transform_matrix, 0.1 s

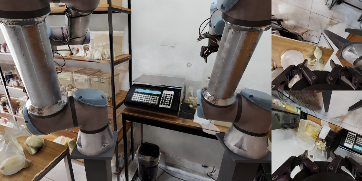R 406 -307 398, 36 -22 -91, 2 97 -23, 88. L 81 563 267, -47 4 -88, -9 -100 1, 87. Camera -543 124 578, 93 3 -37, 3 -100 0
right matrix: -0.932 0.019 0.361 0.406 -0.066 0.972 -0.224 -0.307 -0.355 -0.233 -0.905 0.398; gripper: 0.088
left matrix: 0.878 -0.093 -0.470 0.081 -0.087 -0.996 0.036 0.563 -0.471 0.009 -0.882 0.267; gripper: 0.087

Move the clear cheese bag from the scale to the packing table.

right matrix: -0.933 0.019 0.360 0.406 -0.067 0.972 -0.225 -0.307 -0.354 -0.234 -0.905 0.398
left matrix: 0.880 -0.093 -0.465 0.085 -0.085 -0.996 0.037 0.562 -0.467 0.007 -0.884 0.274
